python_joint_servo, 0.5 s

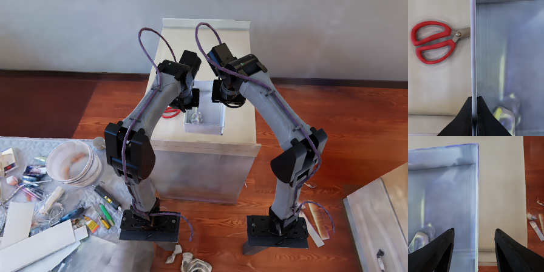R joints 35 106 118 -78 15 36, 367 -27 481, 47 2 -88, -6 -100 -5, 42. L joints -20 100 100 -72 -6 -19, 371 115 423, 33 -1 -94, 0 -100 1, 3. Camera -163 28 1071, 53 2 -85, 4 -100 0
right.servo_j([0.606, 1.851, 2.066, -1.364, 0.260, 0.626])
right.gripper.move(0.042)
left.servo_j([-0.342, 1.748, 1.748, -1.250, -0.097, -0.328])
left.gripper.move(0.003)

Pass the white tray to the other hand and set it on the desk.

right.servo_j([0.607, 1.852, 2.066, -1.366, 0.262, 0.627])
left.servo_j([-0.340, 1.739, 1.747, -1.255, -0.081, -0.325])
left.gripper.move(0.000)
